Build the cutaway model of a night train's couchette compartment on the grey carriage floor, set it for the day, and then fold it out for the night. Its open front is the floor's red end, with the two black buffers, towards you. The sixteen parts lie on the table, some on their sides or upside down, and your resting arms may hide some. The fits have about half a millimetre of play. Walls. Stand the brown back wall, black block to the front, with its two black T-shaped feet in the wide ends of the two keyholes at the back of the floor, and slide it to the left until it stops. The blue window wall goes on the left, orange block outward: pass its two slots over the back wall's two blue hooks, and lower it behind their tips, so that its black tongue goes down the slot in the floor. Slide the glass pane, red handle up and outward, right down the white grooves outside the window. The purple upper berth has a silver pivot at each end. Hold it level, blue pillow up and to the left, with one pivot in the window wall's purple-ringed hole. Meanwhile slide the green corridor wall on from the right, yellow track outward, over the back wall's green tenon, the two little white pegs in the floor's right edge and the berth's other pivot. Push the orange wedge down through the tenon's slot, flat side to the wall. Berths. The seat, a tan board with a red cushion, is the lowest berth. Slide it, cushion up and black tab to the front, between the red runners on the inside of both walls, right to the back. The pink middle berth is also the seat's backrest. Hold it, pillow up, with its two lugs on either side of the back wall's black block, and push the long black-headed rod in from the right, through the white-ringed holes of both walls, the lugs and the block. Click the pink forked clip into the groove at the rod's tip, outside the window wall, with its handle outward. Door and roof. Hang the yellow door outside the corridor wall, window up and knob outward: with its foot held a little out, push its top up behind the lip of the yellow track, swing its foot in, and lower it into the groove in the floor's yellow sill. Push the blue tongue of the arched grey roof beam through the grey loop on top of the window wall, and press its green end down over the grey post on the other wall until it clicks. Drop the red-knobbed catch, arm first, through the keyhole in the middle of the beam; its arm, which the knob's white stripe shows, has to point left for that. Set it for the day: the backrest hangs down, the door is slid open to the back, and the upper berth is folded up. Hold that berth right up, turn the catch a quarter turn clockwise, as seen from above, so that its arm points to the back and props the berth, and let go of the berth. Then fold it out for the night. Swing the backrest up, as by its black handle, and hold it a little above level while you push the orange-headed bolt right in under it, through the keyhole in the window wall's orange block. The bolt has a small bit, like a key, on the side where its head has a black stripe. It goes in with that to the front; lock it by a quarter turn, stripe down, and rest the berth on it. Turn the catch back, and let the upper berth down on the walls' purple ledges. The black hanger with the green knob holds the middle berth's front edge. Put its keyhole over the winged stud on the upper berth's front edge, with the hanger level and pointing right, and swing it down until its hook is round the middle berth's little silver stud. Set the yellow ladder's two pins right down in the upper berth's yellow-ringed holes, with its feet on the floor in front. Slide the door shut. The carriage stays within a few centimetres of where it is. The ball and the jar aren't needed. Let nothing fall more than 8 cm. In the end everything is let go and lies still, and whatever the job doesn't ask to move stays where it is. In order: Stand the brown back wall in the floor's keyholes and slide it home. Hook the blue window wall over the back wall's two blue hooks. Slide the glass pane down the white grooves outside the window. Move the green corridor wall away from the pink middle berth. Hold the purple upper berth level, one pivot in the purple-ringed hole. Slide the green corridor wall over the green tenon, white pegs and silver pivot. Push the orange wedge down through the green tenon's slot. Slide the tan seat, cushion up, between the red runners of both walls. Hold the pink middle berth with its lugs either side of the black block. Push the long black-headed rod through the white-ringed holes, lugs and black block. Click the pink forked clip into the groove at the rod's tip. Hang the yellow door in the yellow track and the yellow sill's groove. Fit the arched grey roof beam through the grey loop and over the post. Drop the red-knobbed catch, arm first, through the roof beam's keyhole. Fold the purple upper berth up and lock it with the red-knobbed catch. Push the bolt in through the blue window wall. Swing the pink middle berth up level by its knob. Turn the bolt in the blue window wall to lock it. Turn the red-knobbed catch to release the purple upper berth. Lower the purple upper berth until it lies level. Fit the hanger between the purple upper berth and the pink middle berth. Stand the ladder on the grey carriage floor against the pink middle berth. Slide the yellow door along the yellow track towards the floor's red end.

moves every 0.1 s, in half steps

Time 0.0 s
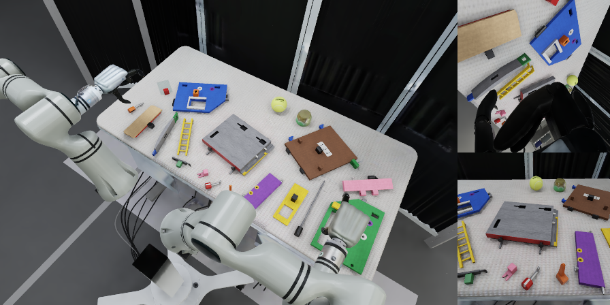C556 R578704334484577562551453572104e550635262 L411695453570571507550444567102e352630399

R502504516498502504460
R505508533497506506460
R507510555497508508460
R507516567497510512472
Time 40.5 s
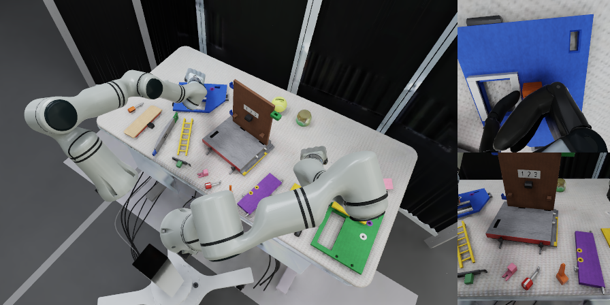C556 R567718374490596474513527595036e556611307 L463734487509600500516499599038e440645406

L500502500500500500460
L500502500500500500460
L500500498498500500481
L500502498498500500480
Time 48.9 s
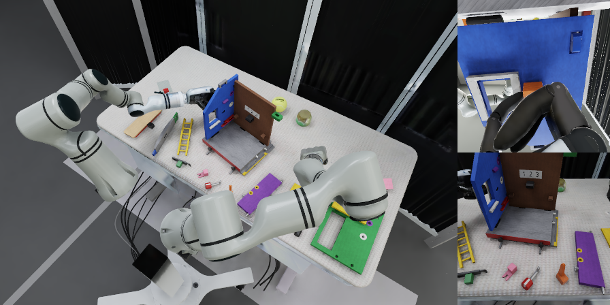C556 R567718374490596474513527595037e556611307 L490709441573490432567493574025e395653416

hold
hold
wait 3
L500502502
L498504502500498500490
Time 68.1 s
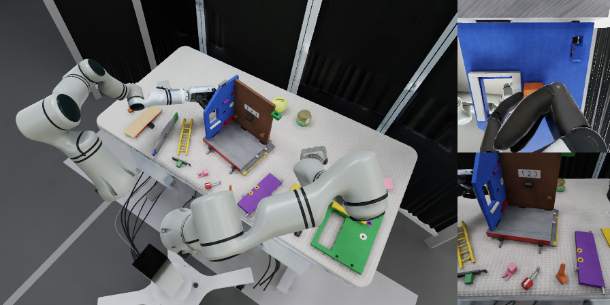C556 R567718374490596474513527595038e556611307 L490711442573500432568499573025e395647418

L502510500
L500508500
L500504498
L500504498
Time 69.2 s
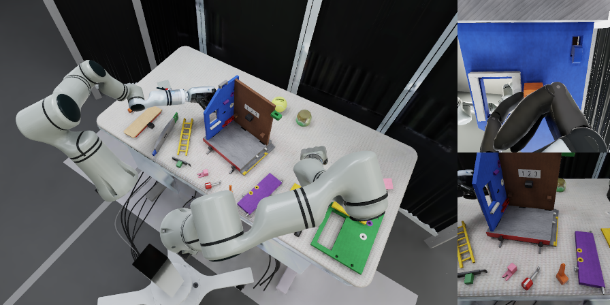C556 R567718374490596474513527595038e556611307 L490711442573500432568499573025e395648418

hold
L500500500500500500520
L500500500500500500520
L500500500500500500515
L500500500500500498505
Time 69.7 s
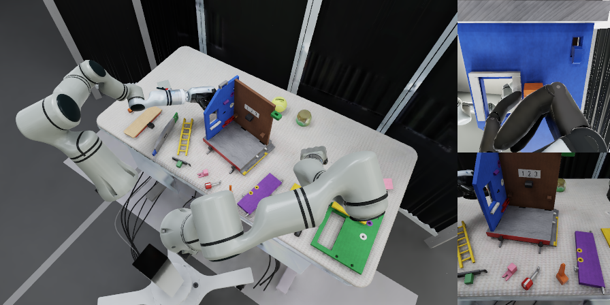C556 R567718374490596474513527595038e556611307 L490711443573500432568499573033e395648418

hold
hold
hold
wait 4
L496492504
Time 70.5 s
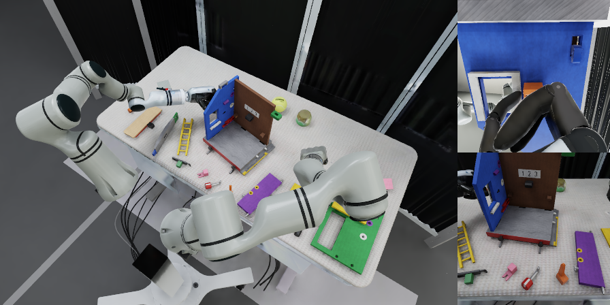C556 R567718374490596474513527595038e556611307 L490711442573499432568499573033e394647418

L493482505
L480470518502498502500
L471462529504494504500
L457470544507484509500
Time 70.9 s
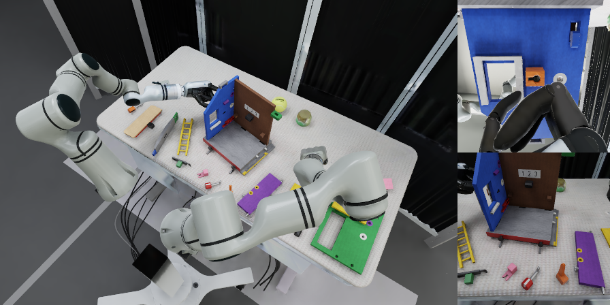C556 R567718374490596474513527595038e556611307 L486706446575503434566499575033e391642420

L449482549509478513500
L462490536503484508500
L464492537503482508496
L456500542507476513500
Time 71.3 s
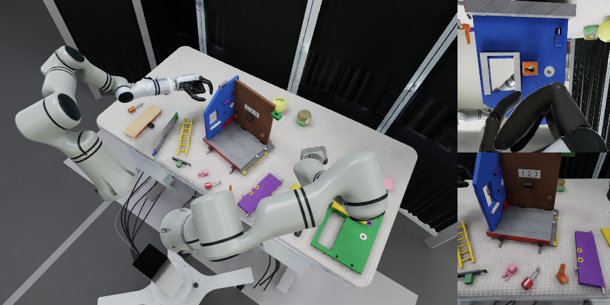C556 R567718374490596474513527595038e556611307 L477705454582513445556499583033e383636419

L456498542503478510500
L456496540503478510500
L451498545509476515500
L458498540503478510500
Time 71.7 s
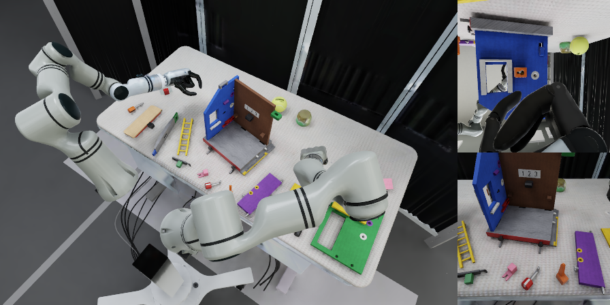C556 R567718374490596474513527595038e556611307 L468706462588524459542500591033e377632418

L458496540505478509500
L451498545509476513500
L456498540505478511500
L458500538505478511500
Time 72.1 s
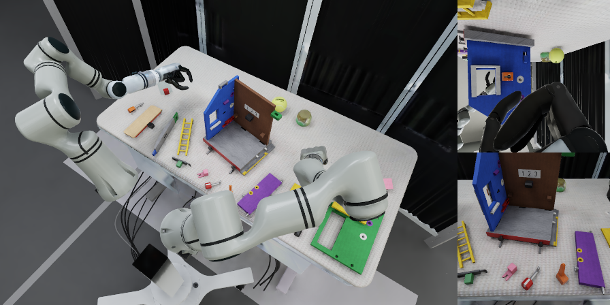C556 R567718374490596474513527595038e556611307 L458706470591533475527498596033e377628418

L454502542507476515500
L460502536505478511500
L460508534503478512500
L452522533500474516500
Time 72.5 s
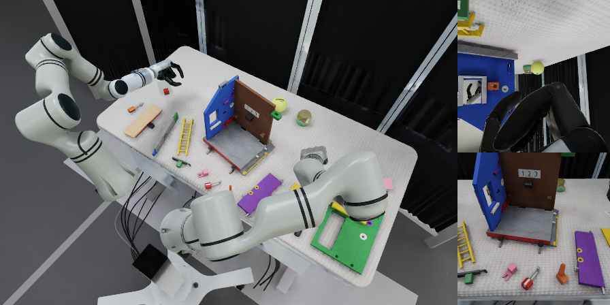C556 R567718374490596474513527595038e556611307 L449708478590543491511497599033e380626419

L465516525501480512500
L466522521497480514500
L460534522494476518500
L470526517497480512500
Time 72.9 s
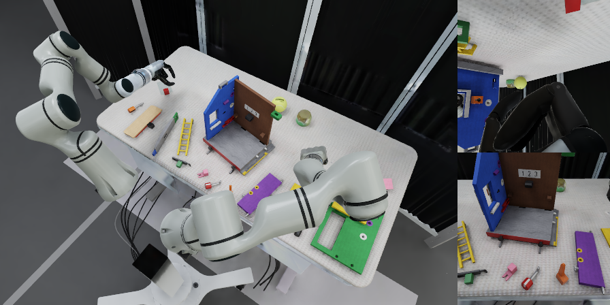C556 R567718374490596474513527595038e556611307 L441713483585553505495499600033e385626421

L470526519497480512500
L457534526494474518500
L468526521497480514500
L474524516497484512500
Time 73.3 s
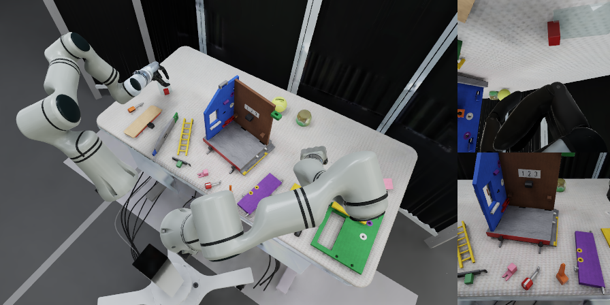C556 R567718374490596474513527595038e556611307 L434719488578561515481500598033e391628422

L468528519497482514500
L468528519497480512500
L485516509497488506500
L493516505498492504500
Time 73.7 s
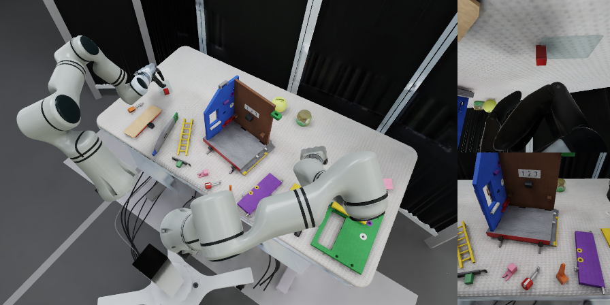C556 R567718374490596474513527595038e556611307 L428723491571567522470501595033e396631423

L491520509499494506500
L493522507497494506500
L496518504498494504500
L498514504e504518498
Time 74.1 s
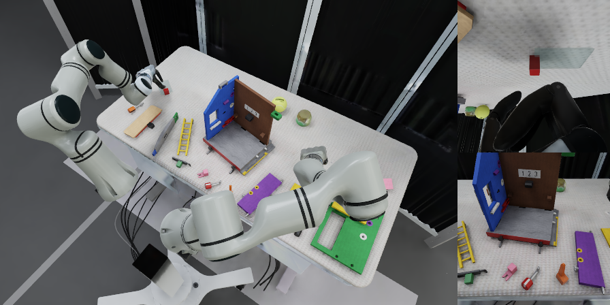C556 R567718374490596474513527595038e556611307 L426727492568569525466500594033e399634422

L498512502500498502500
L502510502
L506512501
L506514501
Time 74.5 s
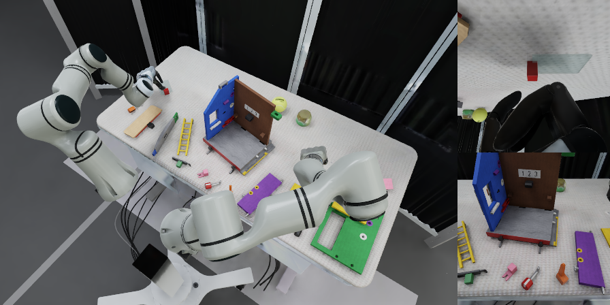C556 R567718374490596474513527595038e556611307 L426729493567570525465500594033e399636422

L506512499
L504506498
hold
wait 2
L504514500
